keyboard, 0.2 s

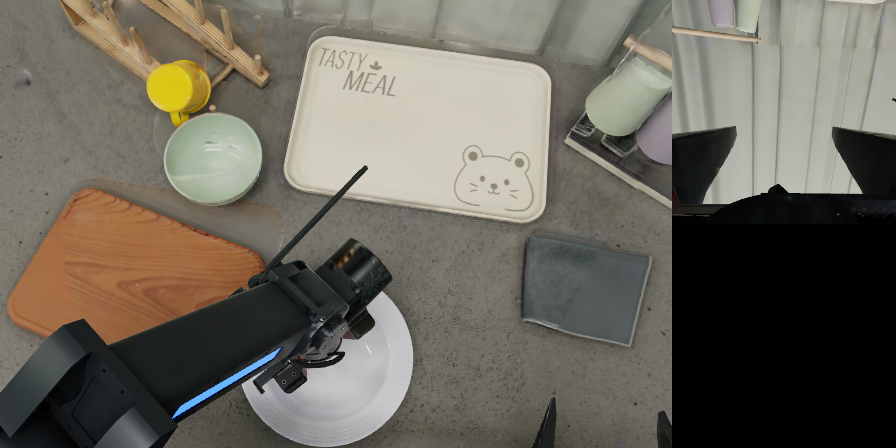R 226 555 41, 13 7 99, -99 5 13, 86. L -19 797 144, 5 100 4, -79 7 -61, 56. Camera 862, 0 93 36, 100 0 0

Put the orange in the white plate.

L> z29
